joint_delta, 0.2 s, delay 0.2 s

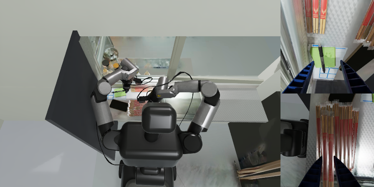R joints 61 -164 -85 -116 65 -54 73, 293 7 85, -2 31 -95, 99 10 1, 25. L joints -112 47 -102 -70 -71 -87 -52, 452 193 74, -4 21 -98, -98 -18 0, 58. Camera -187 36 1195, 47 3 -88, 2 -100 -2

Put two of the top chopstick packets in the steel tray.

R526597514467499487438495 L484512507453504503467501
